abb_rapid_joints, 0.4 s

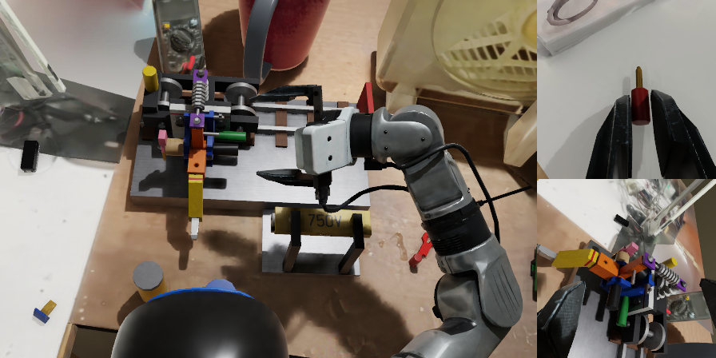R joints -63 -62 28 7 36 -6 66, 325 -57 193, 21 90 -37, 75 10 66, 82. L joints 73 40 47 -24 -74 5 -3, 87 433 17, 74 47 -49, 54 -84 0, 11. Camera -3 -2 716, 46 -10 -88, -5 -99 9
T_ROB_R: MoveAbsJ [-63.1,-61.9,27.5,6.6,36.2,-6.5,66.2], vmax, fine, tool0;
T_ROB_R: g_MoveTo 81.6;
T_ROB_L: MoveAbsJ [73.2,39.8,47.1,-23.6,-74.1,4.8,-3.2], vmax, fine, tool0;
T_ROB_L: g_MoveTo 11.3;

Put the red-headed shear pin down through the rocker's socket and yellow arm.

T_ROB_R: g_MoveTo 82.0;
T_ROB_L: MoveAbsJ [66.6,51.0,49.0,-16.8,-66.7,0.3,-16.5], vmax, fine, tool0;
T_ROB_L: g_MoveTo 0.0;
